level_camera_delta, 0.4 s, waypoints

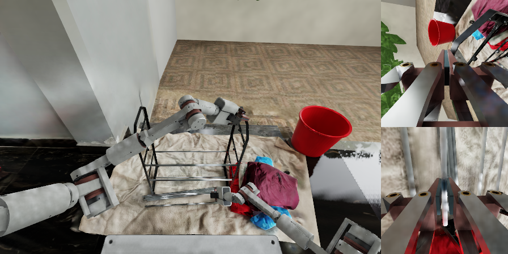R 130 1005 463, -22 86 47, -2 -48 88, 8. L 219 491 540, 73 55 40, -49 83 -26, 0. Base. Camera 1051, 0 71 71, 100 0 0

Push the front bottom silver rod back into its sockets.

R498503507501498501492 L498505500498500503500 B500500500
